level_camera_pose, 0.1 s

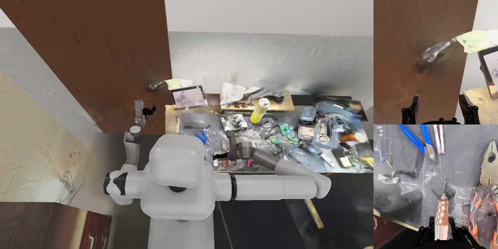R 184 1181 405, -46 88 13, 89 46 3, 23. L -245 1110 740, 17 31 94, 98 0 -18, 70. Camera 1217, 0 88 48, 100 0 0
R546795351454588513589546503023 L439777435517531594598500482070

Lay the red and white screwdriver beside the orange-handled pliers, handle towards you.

R546798351455588512589545502037
